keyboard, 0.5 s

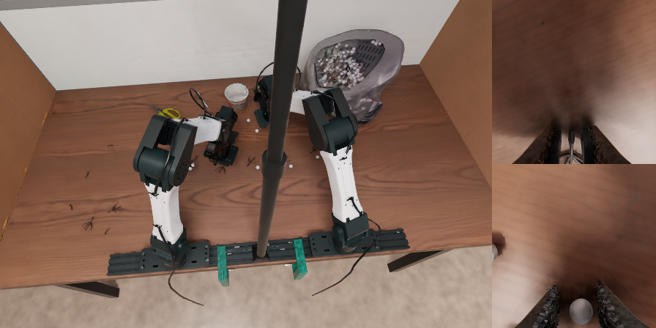R 59 864 702, -17 91 38, 91 0 41, 21. L -94 864 517, 4 99 13, 94 1 -34, 12. Camera 879, -2 86 51, 100 2 0

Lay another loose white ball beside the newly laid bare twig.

R> a2 r17 w2 x13 L> a1 r16 w2 z15
